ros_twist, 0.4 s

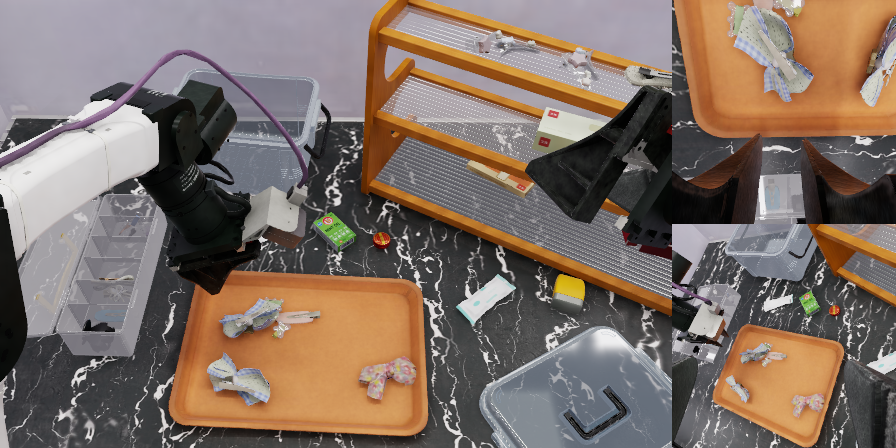R 262 -205 362, 88 43 -21, 28 -82 -49, 92. L 337 141 106, -6 -35 -93, -100 2 5, 23. Camera -115 -3 734, 65 0 -76, 1 -100 0

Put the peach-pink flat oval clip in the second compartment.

right_twist: {linear: {x: 0.000, y: 0.000, z: 0.000}, angular: {x: 0.00, y: 0.00, z: 0.00}}
right_gripper: {position: 0.092}
left_twist: {linear: {x: 0.007, y: -0.138, z: -0.039}, angular: {x: 0.27, y: 0.01, z: 0.06}}
left_gripper: {position: 0.024}
